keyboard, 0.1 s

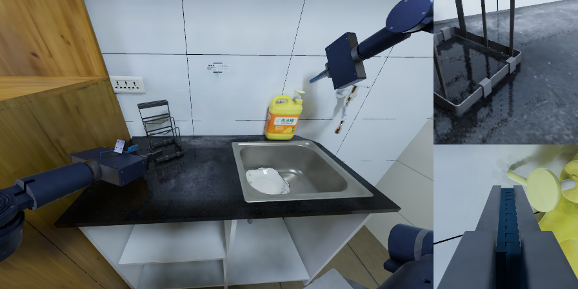R 416 94 683, -25 59 77, 19 81 -56, 0. L -227 273 401, 32 27 91, 94 -1 -33, 92. Base. Head -23 31. Camera 572, 1 52 85, 100 -1 0

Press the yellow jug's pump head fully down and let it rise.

-
